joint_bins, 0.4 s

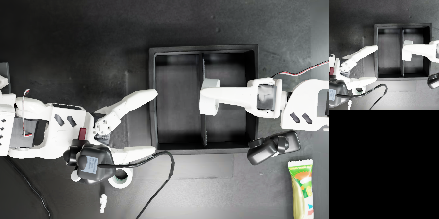R joints 1 11 35 -22 -6, 14 -14 105, 4 95 -32, -17 -31 -94, 47. L joints 14 -24 59 -9 93, -41 72 107, -18 -89 -41, -98 20 -1, 64. Camera 36 62 522, -10 -3 -99, 1 -100 3

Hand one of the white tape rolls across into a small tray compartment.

131 113 103 220 106 66 154 116 108 211 129 148
